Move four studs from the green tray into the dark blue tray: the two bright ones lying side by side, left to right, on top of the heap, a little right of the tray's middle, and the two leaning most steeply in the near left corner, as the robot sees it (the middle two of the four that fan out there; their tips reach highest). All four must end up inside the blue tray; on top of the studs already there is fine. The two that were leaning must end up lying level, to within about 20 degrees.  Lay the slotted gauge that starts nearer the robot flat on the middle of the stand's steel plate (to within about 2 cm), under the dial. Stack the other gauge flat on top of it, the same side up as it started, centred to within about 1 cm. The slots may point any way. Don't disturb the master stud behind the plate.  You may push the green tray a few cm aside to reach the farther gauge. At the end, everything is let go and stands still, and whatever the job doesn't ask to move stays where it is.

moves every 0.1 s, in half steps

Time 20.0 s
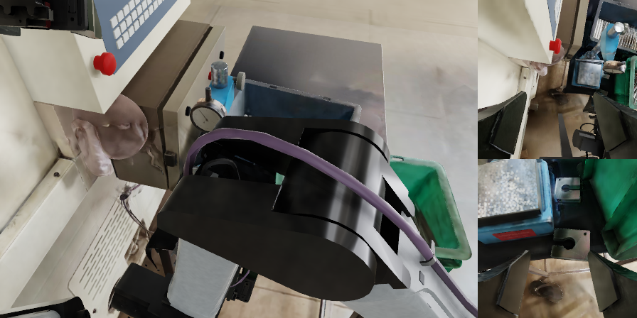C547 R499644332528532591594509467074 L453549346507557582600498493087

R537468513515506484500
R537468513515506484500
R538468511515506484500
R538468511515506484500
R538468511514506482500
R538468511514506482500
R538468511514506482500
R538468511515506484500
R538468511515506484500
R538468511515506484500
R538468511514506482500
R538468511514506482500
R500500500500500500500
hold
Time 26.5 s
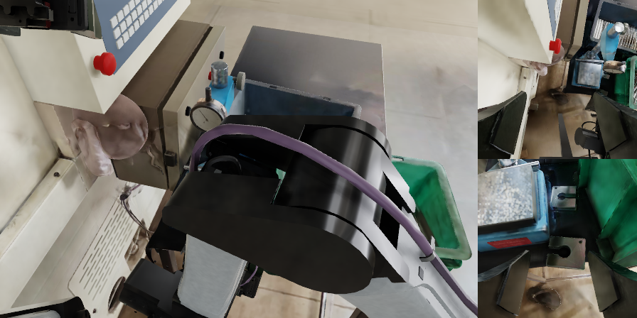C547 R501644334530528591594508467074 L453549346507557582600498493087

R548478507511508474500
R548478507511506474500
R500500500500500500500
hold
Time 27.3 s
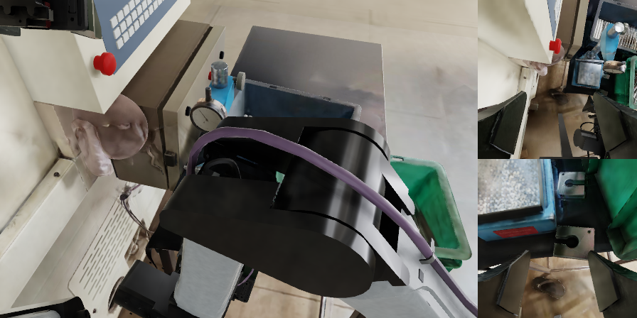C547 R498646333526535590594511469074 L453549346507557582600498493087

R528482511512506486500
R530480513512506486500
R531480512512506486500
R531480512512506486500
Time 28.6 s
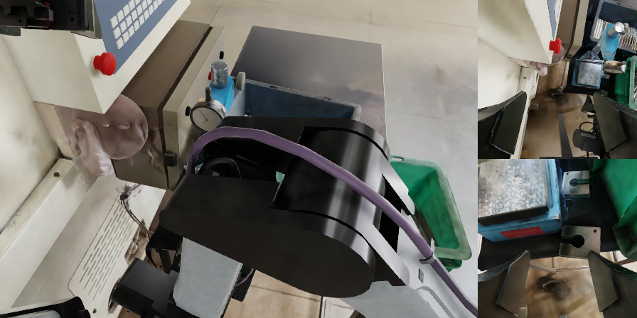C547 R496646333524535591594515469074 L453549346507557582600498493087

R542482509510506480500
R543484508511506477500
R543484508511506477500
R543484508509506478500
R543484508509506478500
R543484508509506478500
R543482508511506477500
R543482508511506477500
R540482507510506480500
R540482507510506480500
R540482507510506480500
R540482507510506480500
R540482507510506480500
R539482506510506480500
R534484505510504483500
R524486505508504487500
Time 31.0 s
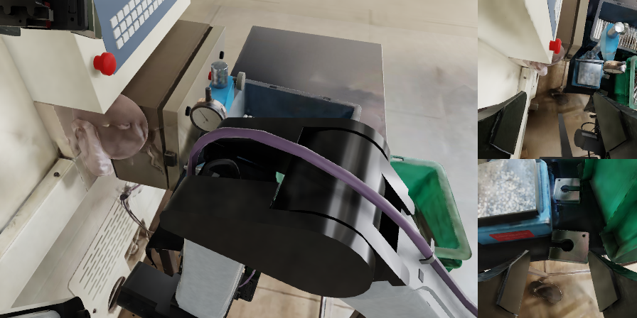C547 R500645333527531591595509469074 L453549346507557582600498493087

R509488508506504495500
R517490510506506495500
R525492514505508494500
R534500512506508491500
R543510511503508488500
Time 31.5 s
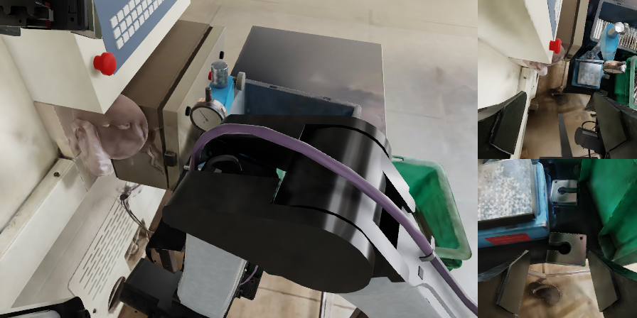C547 R501645334529531590594508467074 L453549346507557582600498493087

R530502507506506491500
R514488509508504497500
R503480510508504501500
R503480510508504501500
R503480510508504501500
R503480510508504501500
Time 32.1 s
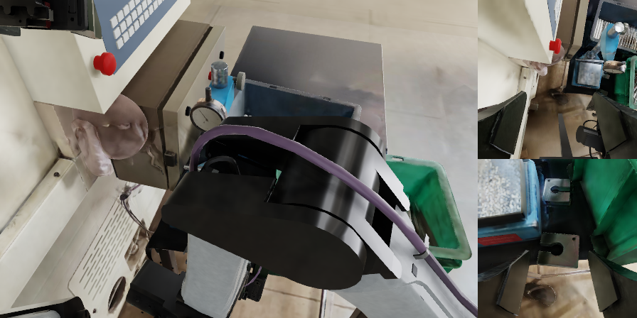C547 R503647334531531590594505466074 L453549346507557582600498493087

R503480510508504501500
R503482510507504500500
R503482510507504500500
R502484509506502501500
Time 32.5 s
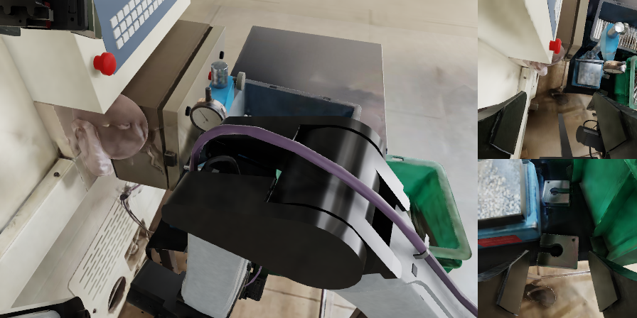C547 R504647334531531590594505466074 L453549346507557582600498493087

R502484509507502502500
R502484509507502502500
R502484509507502502500
R500484510507502502500
R498482511507504502500
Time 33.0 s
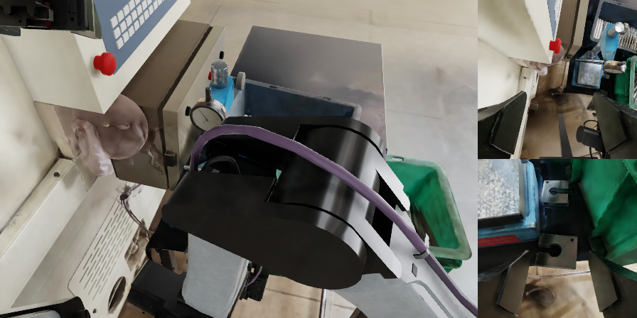C547 R504647334531531590594504466074 L453549346507557582600498493087

R500484510507504502500
R497484510508502504500
R492500513506502501500
R487514517506502498500
R486520518506502498500
R487522520504502499500
R493514518506504501500
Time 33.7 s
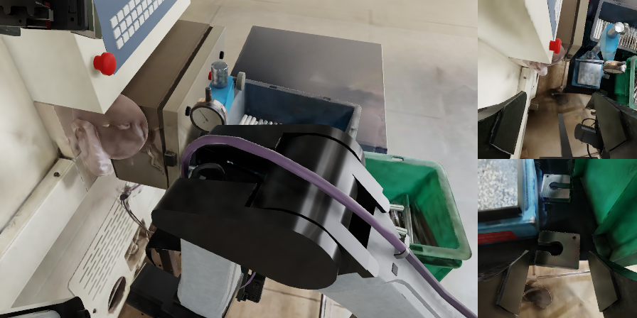C547 R504650334532531590594501466074 L453549346507557582600498493087

R491508519507504502500
R497498512507504500500
R506488505507504500500
R506488505507502500500
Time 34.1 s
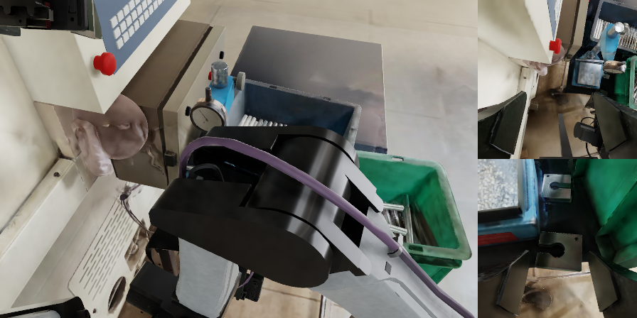C547 R504651335533530590594501465074 L453549346507557582600498493087

R508490504506502498500
R506490505506502498500
R506490505506502501500
R506490505506502501500
R506490505506502501500
R502488506506502501500
R500488507507502502500
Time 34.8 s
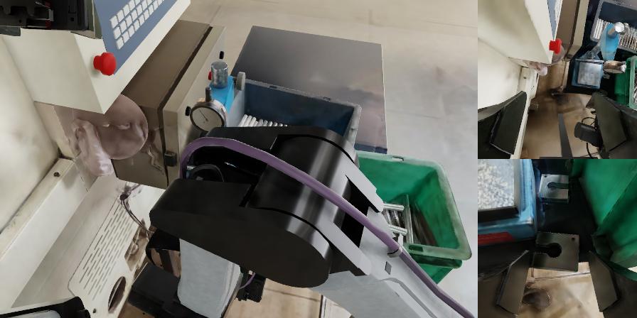C547 R504651335533530590594500465074 L453549346507557582600498493087

R500488507507502502500
R499490506507502502500
R499490506504502502500
R499490506
R499490506
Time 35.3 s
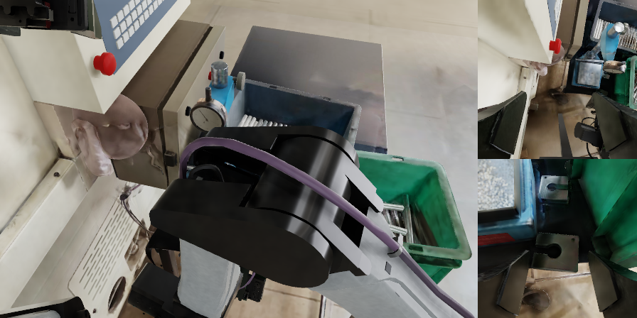C547 R505651335533529590594500465074 L453549346507557582600498493087

R502490506506502498460
R508488507508502497460
R506490505506502495460
R506490505506502498460
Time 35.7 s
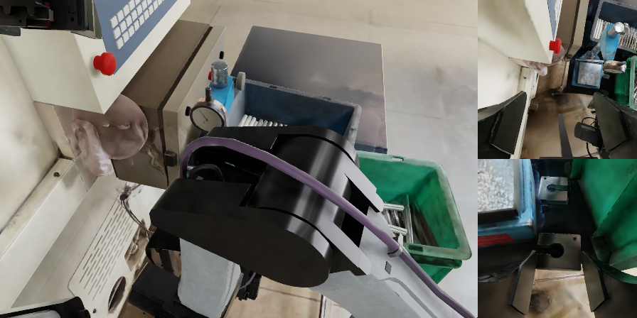C547 R505651335534529590594500465057 L453549346507557582600498493087

R502460499505498494460
R500430493504496492460
R489386496507490492490
R475348506510484497490
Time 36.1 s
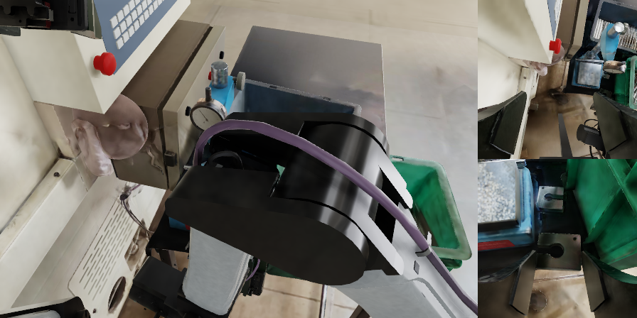C547 R506642334533528590594497467057 L453549346507557582600498493087

R453348537513482508490
R434364569517482520490
R414424599513486518490
R407474616510486513490
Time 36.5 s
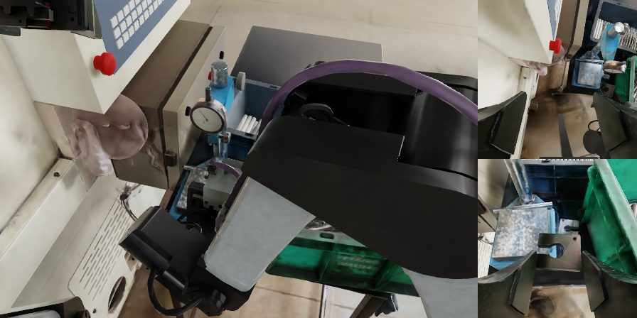C547 R500626343526525593596502472057 L453549346507557582600498493087

R402494610508486511490
R406500595508484511490
R426490568508486514490
R436480555509490516490
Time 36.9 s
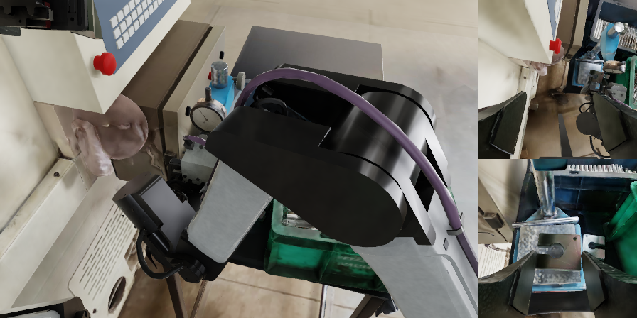C547 R491628356524524594597502475057 L453549346507557582600498493087

R463482530507494512490
R483488510505498506490
R488492504502498506490
R488492504503498508490
R488492504503498508490
R488492504502498506490
R488492504503498508490
R488492504503498508490
R488492504503498508490
R488492504502498506490
R488492504503498508490
R488492504502498506490
R488492504502498506490
R488492504502498506490
R488492504502498506490
R482514509501498504490
R477534512501498502490
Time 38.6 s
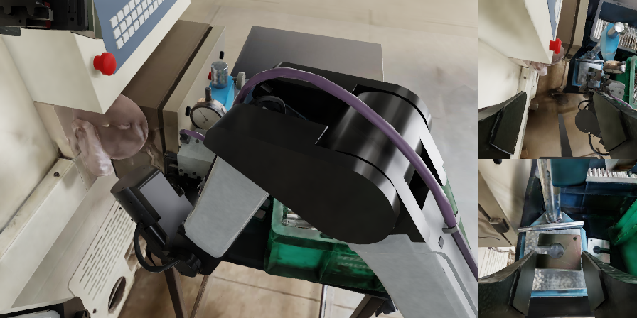C547 R490628357523523594597502476057 L453549346507557582600498493087

R467544509500496500490
R462544503500494500490
R467526502501494504490
R469514505502496506490
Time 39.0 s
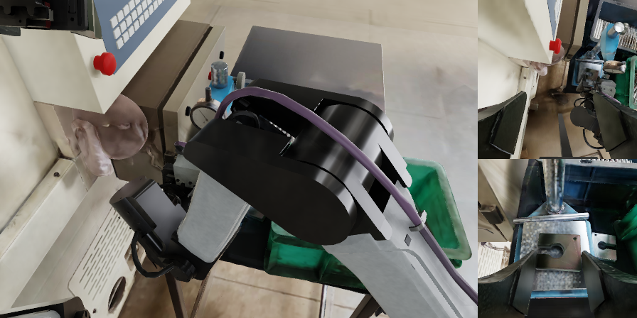C547 R489635358524524594597498476057 L453549346507557582600498493087

R472514503501496504490
R474518502501496504490
R494506505504500502490
R509492508508504501490
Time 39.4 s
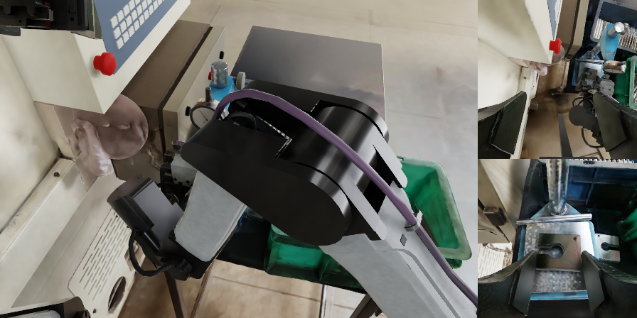C547 R488635359524523594597499475057 L453549346507557582600498493087

R508494507507504502490
R506496505507502502490
R504498502506502501490
R506498501
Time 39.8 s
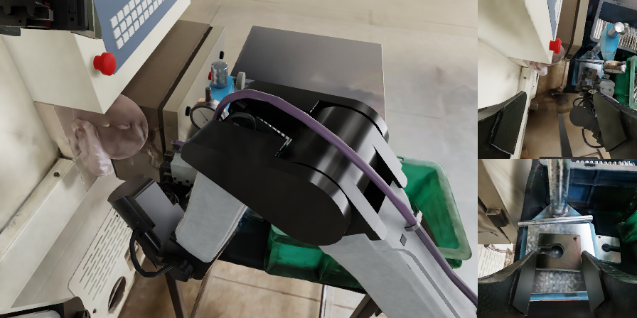C547 R488634359523523595597500476057 L453549346507557582600498493087

R504498502
R506500501
R506500501
R506500501
R506500501
R506500501
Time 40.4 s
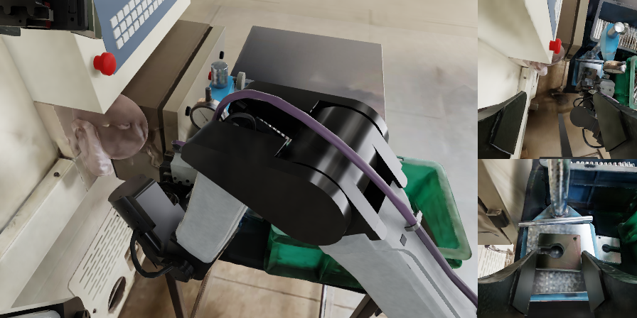C547 R488634359523522595597500476057 L453549346507557582600498493087

R504500502
R504502502
R503504500
R503504500
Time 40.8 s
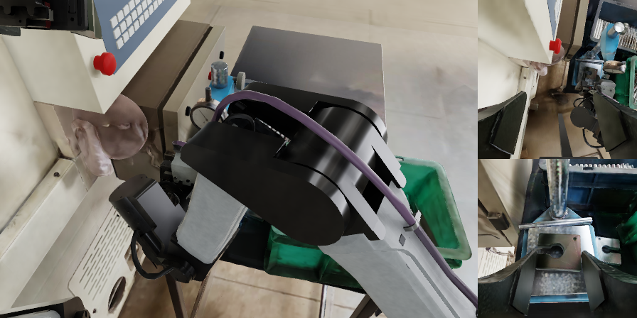C547 R488633359524521595597501475057 L453549346507557582600498493087

R503504500
R504520499498502497490
R504534499496502495490
R502534499
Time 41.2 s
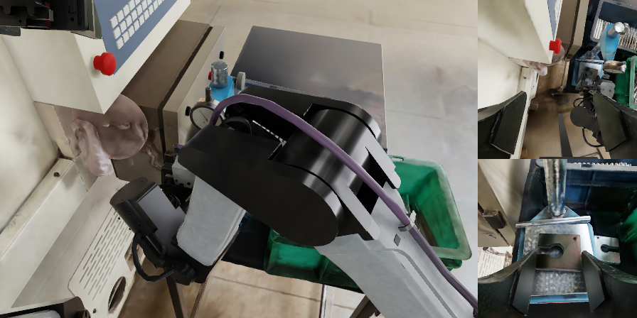C547 R489635359525520595597500474057 L453549346507557582600498493087

R500530500
R500514503499498496490
R502496506501496494490
R499498506499496496490
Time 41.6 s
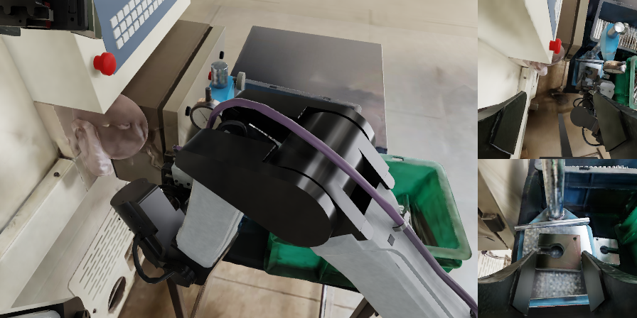C547 R489635360527518595596500473057 L453549346507557582600498493087

R501498504
R498500504
R497500502
R497502502
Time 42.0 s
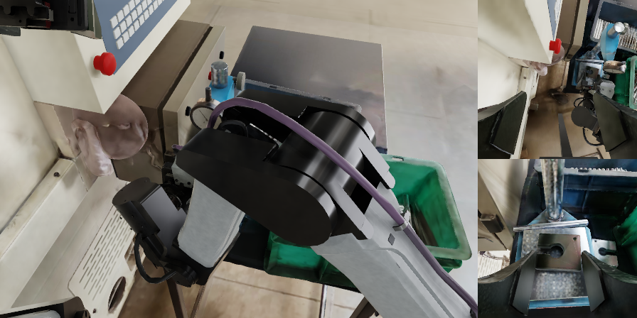C547 R489634360527517595596499473057 L453549346507557582600498493087

R497502502
R497502502
R497502502
R497502502
R496502501
R496502501
R496502501
R496500501
R496502501498496501524
R493502500498496501524
R493500500498496501521
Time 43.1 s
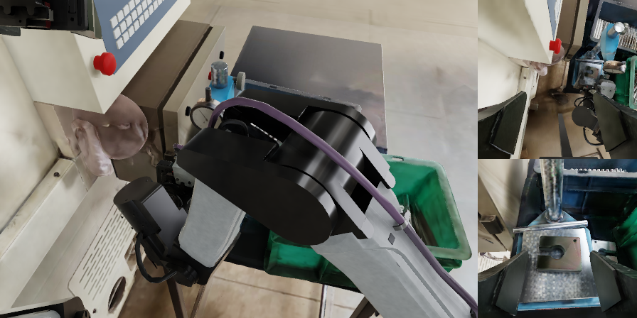C547 R490634360527517595596499473079 L453549346507557582600498493087

R494502499
R494504499
R494504499
R494504499
R483486490504494509500
R473468480510490520500
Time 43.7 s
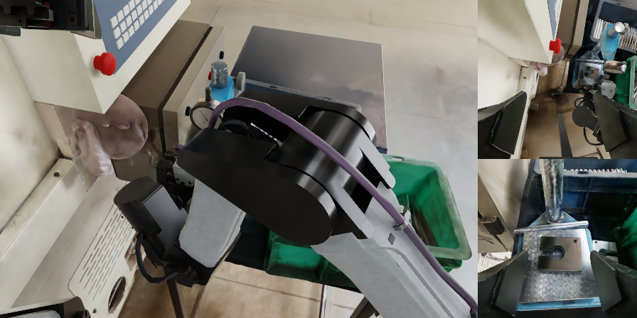C547 R490634360526517595596501473080 L453549346507557582600498493087

R473446467510486520500
R473422460510486520500
R478398449500470500495
R488390444492456479495
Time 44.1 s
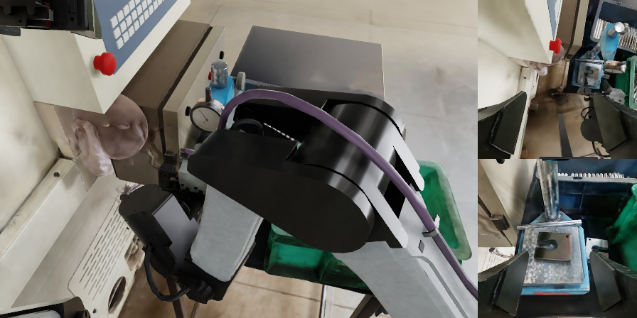C547 R491628354522516596597503478078 L453549346507557582600498493087

R528412434476444461483
R554436428466438451486
R558450420462430451477
R550460416458422454485
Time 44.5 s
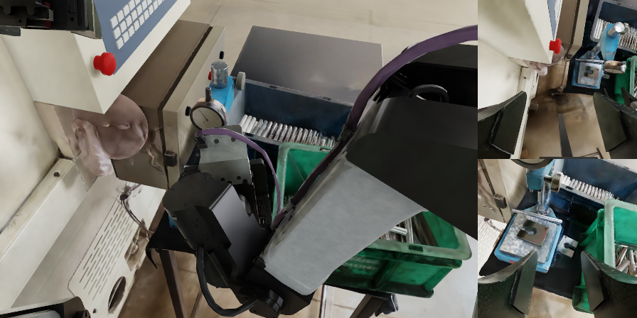C547 R502612342497526596598482508052 L453549346507557582600498493087

R549466429463420460478
R548472437464418465486
R550488453468420467492
R547502463469422468500
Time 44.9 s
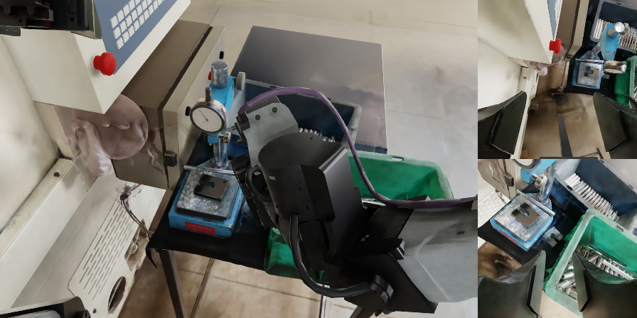C547 R514602337473537589589474538035 L453549346507557582600498493087

R543502481475424469500
R535492494479424471500
R540512493474420472500
R540520493471416471500
